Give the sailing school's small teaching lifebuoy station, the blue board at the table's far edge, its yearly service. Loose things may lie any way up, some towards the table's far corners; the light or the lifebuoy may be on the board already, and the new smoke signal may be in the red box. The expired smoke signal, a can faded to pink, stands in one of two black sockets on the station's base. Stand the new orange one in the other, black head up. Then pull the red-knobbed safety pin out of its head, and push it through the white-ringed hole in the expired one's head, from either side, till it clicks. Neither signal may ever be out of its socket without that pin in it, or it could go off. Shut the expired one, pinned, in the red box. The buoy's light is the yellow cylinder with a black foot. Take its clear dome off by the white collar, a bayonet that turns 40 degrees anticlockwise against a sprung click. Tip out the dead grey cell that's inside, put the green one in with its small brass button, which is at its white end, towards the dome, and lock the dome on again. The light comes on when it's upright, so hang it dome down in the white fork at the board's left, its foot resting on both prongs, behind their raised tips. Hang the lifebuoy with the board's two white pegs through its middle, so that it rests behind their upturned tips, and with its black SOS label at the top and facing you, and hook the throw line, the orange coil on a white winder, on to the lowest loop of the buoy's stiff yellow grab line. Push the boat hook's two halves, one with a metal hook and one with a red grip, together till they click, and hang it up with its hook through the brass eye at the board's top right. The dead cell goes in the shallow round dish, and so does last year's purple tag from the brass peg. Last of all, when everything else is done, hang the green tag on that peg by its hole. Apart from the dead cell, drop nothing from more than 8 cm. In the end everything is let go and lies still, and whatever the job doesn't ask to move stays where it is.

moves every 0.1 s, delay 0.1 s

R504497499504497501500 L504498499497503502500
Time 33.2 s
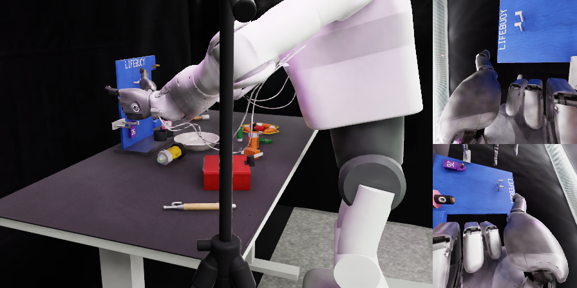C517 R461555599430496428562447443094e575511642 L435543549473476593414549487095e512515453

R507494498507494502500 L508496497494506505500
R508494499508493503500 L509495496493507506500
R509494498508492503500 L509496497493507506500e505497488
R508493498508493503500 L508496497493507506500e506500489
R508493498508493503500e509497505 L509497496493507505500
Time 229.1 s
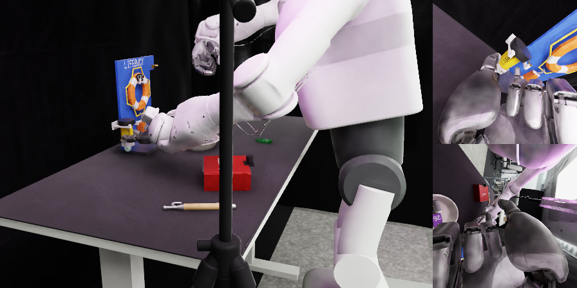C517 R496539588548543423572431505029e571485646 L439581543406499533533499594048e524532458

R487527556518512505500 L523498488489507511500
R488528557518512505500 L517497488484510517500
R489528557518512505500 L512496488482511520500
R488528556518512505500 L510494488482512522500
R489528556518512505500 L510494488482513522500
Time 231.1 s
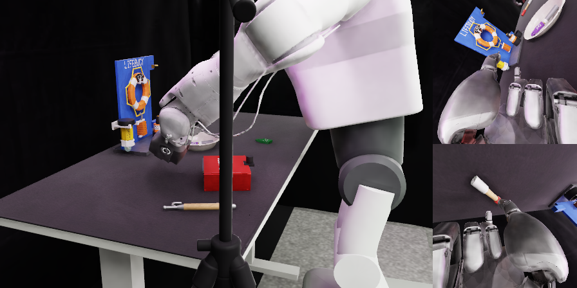C517 R479585670489599493554500416029e571496645 L465573517500503600484599497048e527503428

hold
hold
hold
R500512499499495503500
R500524497497490507500
R499525496498494505500
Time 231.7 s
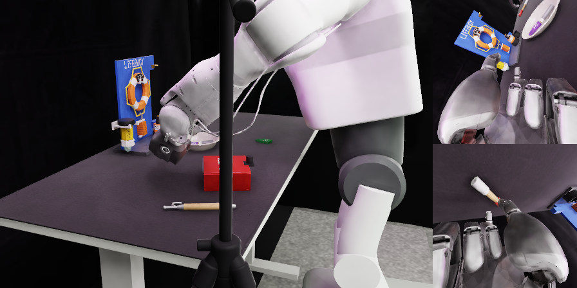C517 R479590669484598490560502420029e570498644 L465573516500504600483598497048e527503427

R496522497
R497512497
R499503497
hold
hold
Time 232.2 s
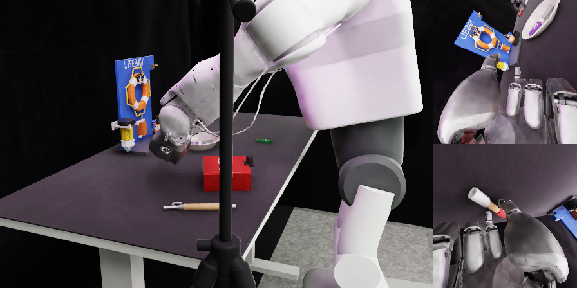C517 R478596669483598490560502420029e568503641 L465573516500504600483599497048e527503427

R500501500499499500489
R499501500499499500489
R500502499
R500502500
R500502500
R499502500
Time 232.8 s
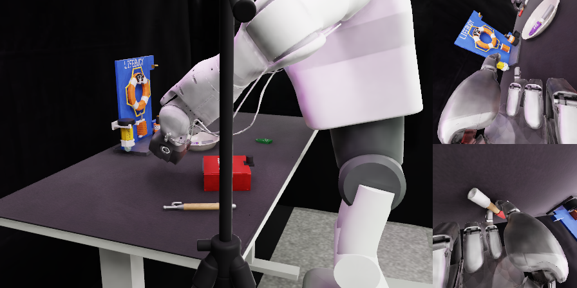C517 R478596669483598489561502421018e568504641 L465573516500504600483599497048e527503427

R499502500
R500502500
R500502500
R499502500
R499502499
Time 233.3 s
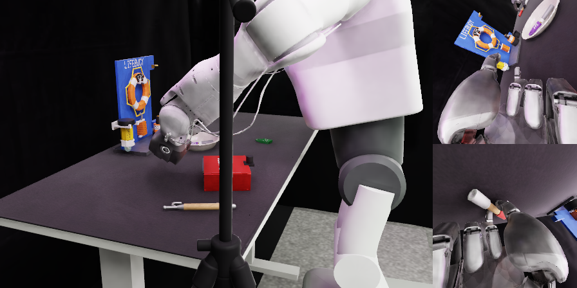C517 R478597669483598489561502421018e568505641 L465573516500504600483599497048e527503427

R500500500
hold
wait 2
R500501500500500500482
R500501499500500500482
R500501500500500500493
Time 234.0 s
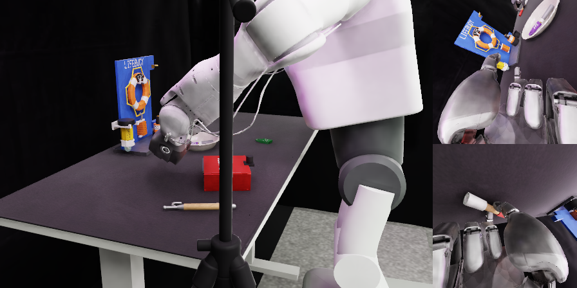C517 R478597669483598489561502421010e567505640 L465573516500504600483599497048e527503427

R500501500500500500493
R500501500500500500493
hold
hold
hold
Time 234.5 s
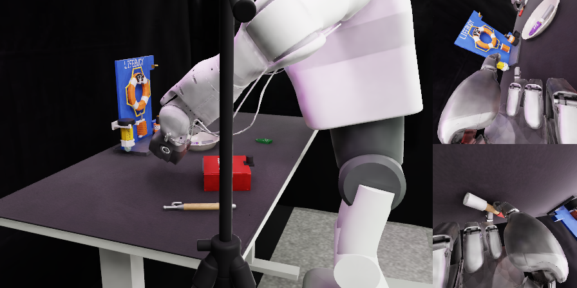C517 R478597669483598489561502421010e567505640 L465573516500504600483599497048e527502428

Le500500500
L500501499498501502500e499499500
L499504498496502504500e498498500
L499505496494503507500e498497501
L499506495492505509500e497495500
L498507493491506511500e496494501
L497507492490506513500e496493501
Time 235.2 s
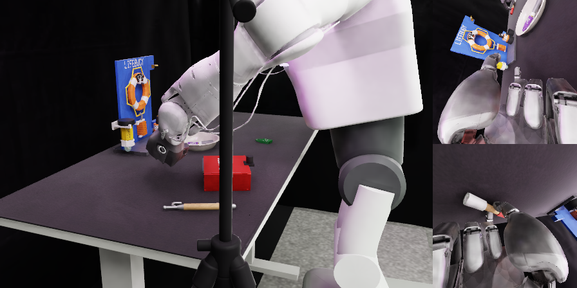C517 R478597669483598489561502421010e567505640 L465577514507517598469594486048e526500428

L497507490488508514500e497493500
L496506489488509516500e497492500
L495505488488510517500e496491501
L495505486486512518500e496490501
L494503485486513520500e497489500
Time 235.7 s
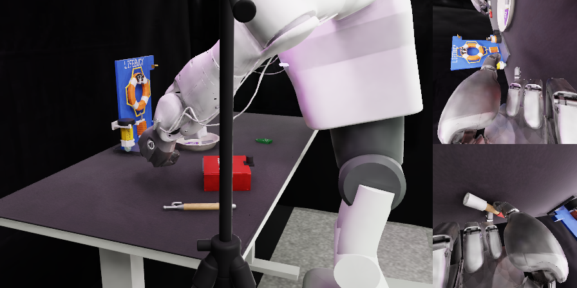C517 R477597669483598489561502421010e567505640 L463580507515544589438574474048e524495428

L494501485487514521500e497488500
L495500484487516521500e498488500
L496499484486517521500e499487499
L497498484486518521500e499487499
L500497483487520520500e500487498
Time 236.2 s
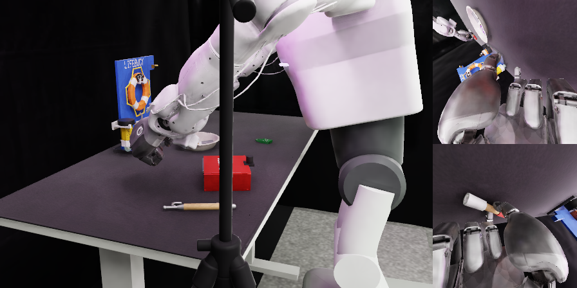C517 R477597669483598489561502421010e567505640 L460580499517572567408536484048e523489428

L502497482487521520500e501487498
L504498482487522519500e502487498
L507498482488523517500e502487498
L509499481488523516500e503488497
L511500481488523515500e504488497
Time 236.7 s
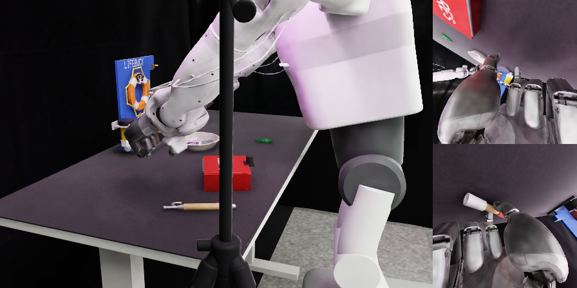C517 R477597669483598489561502421010e567505640 L464579488511591540402503522048e524482426

L514501480489524513500e504489497
L516502478489524511500e505489496
L518503476489523509500e506490496
L519503476489522508500e506490496
L520504476490521507500e506491497
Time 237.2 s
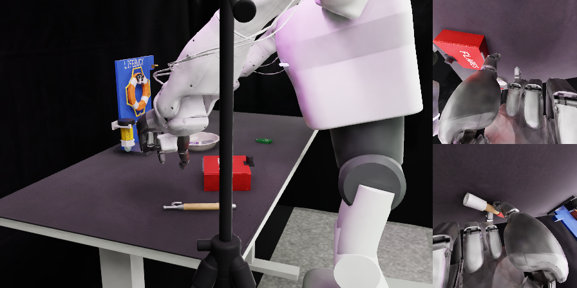C517 R477597669483598489561502421010e567505640 L474581476505599515422494563048e527476425

L520505476491521505500e506493497
L520505476491520504500e506494497
L519504476491518503500e506494497
L518504478492516502500e505495497
L516504480494515501500e505496498
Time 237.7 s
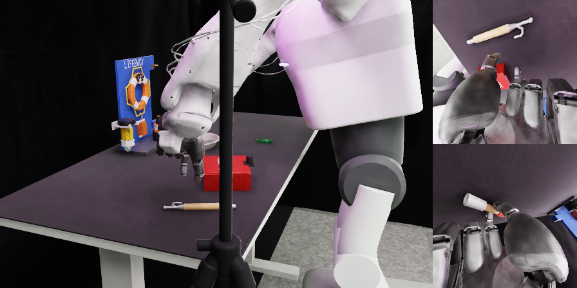C517 R477597669483598489561502421010e567505640 L485584463500600497450503587048e530473423

L515503481494513500500e504497498
L512503484495510500500e504497498
L509502488497508501500e503498498
L507501491497506500500e502498499
L504500496498503500500e501499499
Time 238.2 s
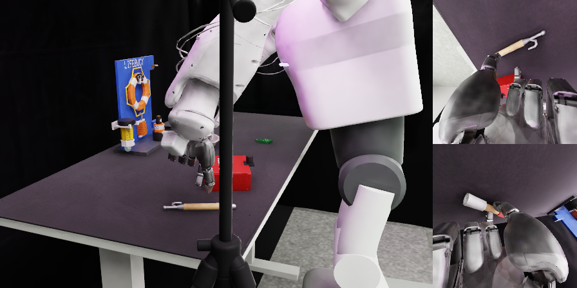C517 R477597669483598489561502421010e567505640 L491586455498599488467510594048e531471422

L502500498e501500500
hold
hold
hold
hold
L500506499504501499480
